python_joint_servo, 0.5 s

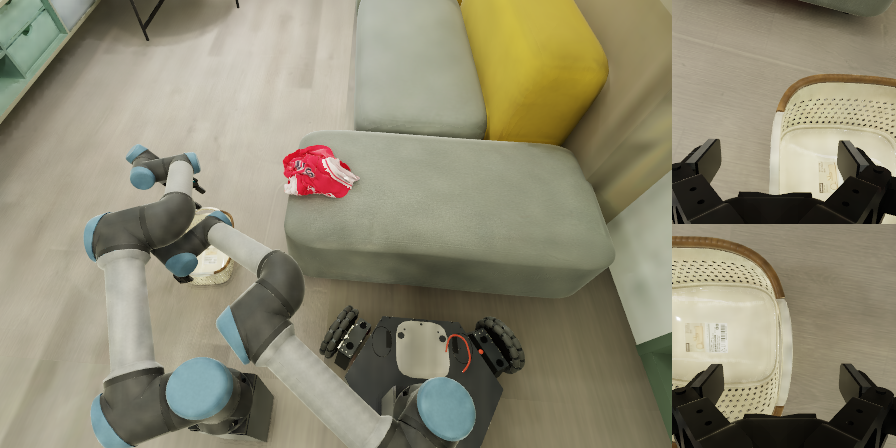R joints -126 -7 31 -112 -99 135, 439 512 219, 10 -11 -99, -98 -16 -8, 85. L joints -157 -7 32 -95 -123 106, 738 558 219, -6 -61 -79, -97 -15 19, 85. Camera -110 -14 1433, 54 2 -84, 7 -100 3
right.servo_j([-2.207, -0.126, 0.536, -1.951, -1.721, 2.355])
right.gripper.move(0.085)
left.servo_j([-2.743, -0.115, 0.558, -1.663, -2.140, 1.854])
left.gripper.move(0.085)

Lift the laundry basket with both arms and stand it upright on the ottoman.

right.servo_j([-2.207, -0.078, 0.499, -1.959, -1.720, 2.355])
right.gripper.move(0.062)
left.servo_j([-2.745, -0.074, 0.537, -1.671, -2.135, 1.849])
left.gripper.move(0.075)
